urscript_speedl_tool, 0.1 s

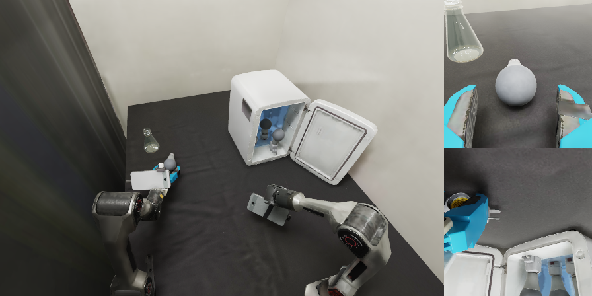R 287 851 507, 29 84 47, -86 0 52, 40. L -234 816 624, 0 29 96, 100 0 0, 85. Camera 869, 2 73 68, 100 -3 0

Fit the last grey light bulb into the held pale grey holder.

speedl(in_tool([0.000, 0.000, 0.000, 0.00, 0.00, 0.00]), a=5) # right
rq_move(255) # right
speedl(in_tool([0.000, 0.000, 0.000, 0.00, 0.00, 0.00]), a=5) # left
rq_move(90) # left
